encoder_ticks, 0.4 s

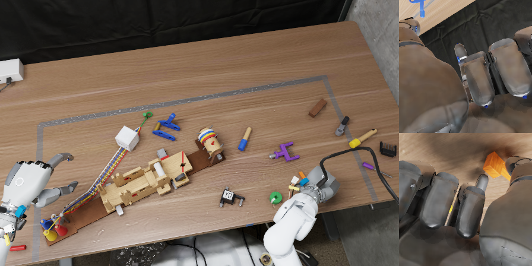R joints -76 4 -13 -119 -113 -60 45, 382 -332 23, 10 -9 -99, -25 96 -11, 29, tips -62 -144 232, -59 -182 233, -30 -145 134, -9 -147 131, 10 -154 122. L joints 84 54 -25 -94 35 -46 11, 468 340 224, 45 -43 -78, 85 -4 52, 54, tips -67 137 226, -66 202 227, -30 153 127, -9 155 123, 10 161 115. Camera 47 80 1131, 46 -9 -88, -19 -98 0
1178,2097,1897,698,758,1365,2559,29,-62,-144,232,-59,-182,233,-30,-145,134,-9,-147,131,10,-154,122,3001,2661,1763,981,2450,1527,2175,54,-67,137,226,-66,202,227,-30,153,127,-9,155,123,10,161,115

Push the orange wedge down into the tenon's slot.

1178,2095,1900,710,780,1361,2539,18,-60,-149,230,-57,-176,231,-30,-145,134,-9,-147,130,10,-154,122,3001,2661,1763,981,2450,1527,2175,57,-67,137,225,-66,201,227,-30,153,127,-9,155,123,10,161,115
